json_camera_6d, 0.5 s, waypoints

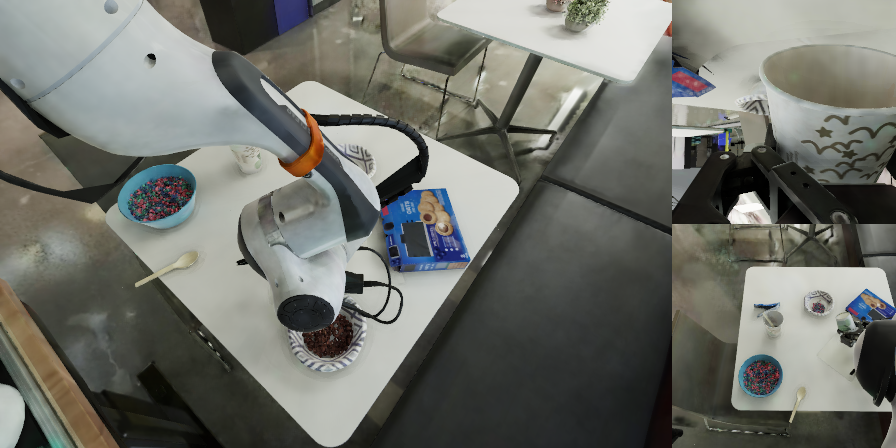R -14 -36 703, 6 -42 90, -100 -6 5, 72. Camera 650, -1 -57 -82
{"arm": {"position": [-0.014, -0.036, 0.703], "rotation": [-0.031, 0.905, 0.424, -0.997, -0.055, 0.046], "gripper": 0.072}}

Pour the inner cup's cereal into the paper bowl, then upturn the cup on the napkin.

{"arm": {"position": [-0.010, -0.021, 0.713], "rotation": [-0.011, 0.905, 0.426, -0.999, -0.024, 0.026], "gripper": 0.072}}
